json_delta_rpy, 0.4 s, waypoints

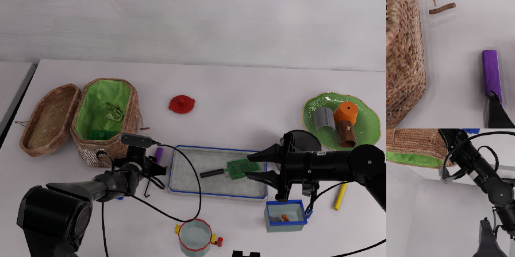R 212 -44 291, 23 86 -46, -97 16 -17, 34. L 361 218 74, 74 -13 -66, -16 -99 1, 25. Camera -217 56 957, 62 4 -78, 6 -100 0

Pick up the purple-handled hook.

{"right": {"position": {"x": 0.0, "y": 0.0, "z": 0.1}, "rotation": {"roll": -0.1, "pitch": 0.2, "yaw": 0.5}}, "left": {"position": {"x": -0.3, "y": -5.4, "z": -16.2}, "rotation": {"roll": 0.0, "pitch": -0.2, "yaw": -0.1}, "grip": 0.24}}
